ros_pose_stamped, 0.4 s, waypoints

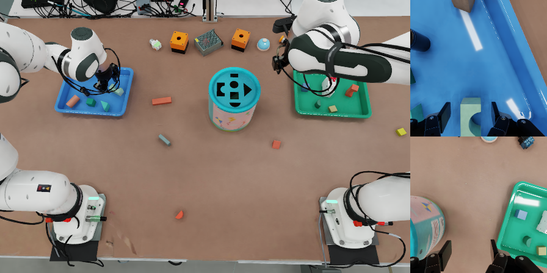R 479 -282 241, 11 -2 -99, 24 -97 5, 60. L 536 475 33, 5 9 -99, 88 -48 0, 62. Camera -98 3 1024, 36 2 -93, 1 -100 -2
right_pose: {position: {x: 0.4787, y: -0.2819, z: 0.2411}, orientation: {x: 0.991, y: 0.123, z: 0.052, w: 0.018}}
right_gripper: {position: 0.0599}
left_pose: {position: {x: 0.5362, y: 0.4753, z: 0.0334}, orientation: {x: -0.858, y: -0.511, z: -0.045, w: 0.026}}
left_gripper: {position: 0.0621}

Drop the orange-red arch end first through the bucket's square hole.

right_pose: {position: {x: 0.4730, y: -0.3599, z: 0.2279}, orientation: {x: 0.997, y: 0.057, z: 0.059, w: 0.003}}
right_gripper: {position: 0.0605}
left_pose: {position: {x: 0.5355, y: 0.4742, z: 0.0334}, orientation: {x: -0.856, y: -0.515, z: -0.045, w: 0.026}}
left_gripper: {position: 0.0216}
